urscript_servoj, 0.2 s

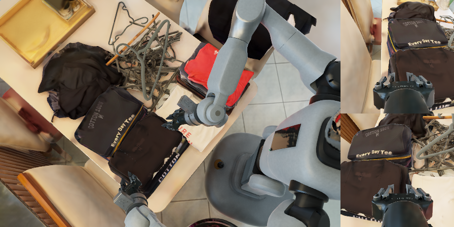R joints -154 -66 99 113 149 21 65, 480 8 152, 53 11 -84, -15 -96 -22, 35. L joints 117 39 -41 -98 -120 12 11, 551 271 153, 46 -39 -80, -40 -89 20, 35. Camera 371 269 1335, 8 -25 -97, -94 -34 1
servoj([-2.6840, -1.1599, 1.7281, 1.9783, 2.5938, 0.3663, 1.1415]) # right
rq_move(168) # right
servoj([2.0486, 0.6753, -0.7207, -1.7113, -2.0948, 0.2055, 0.1858]) # left
rq_move(168) # left

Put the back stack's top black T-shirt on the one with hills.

servoj([-2.6851, -1.1604, 1.7292, 1.9788, 2.5947, 0.3648, 1.1371]) # right
servoj([2.0502, 0.6779, -0.7241, -1.7102, -2.0956, 0.2072, 0.1920]) # left
rq_move(167) # left
